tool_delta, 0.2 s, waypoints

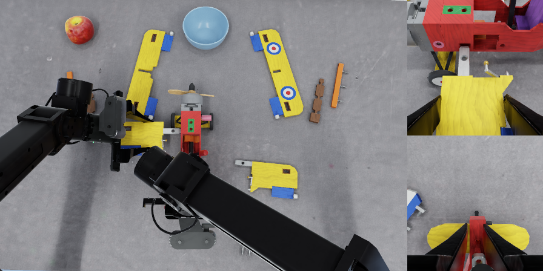R -28 704 78, 0 100 -7, -100 0 0, 16. L -125 700 242, 77 63 11, 0 18 -98, 60. Camera 766, 0 95 32, 100 0 0

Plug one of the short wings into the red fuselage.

R500500500500500500488 L502500502500500500488
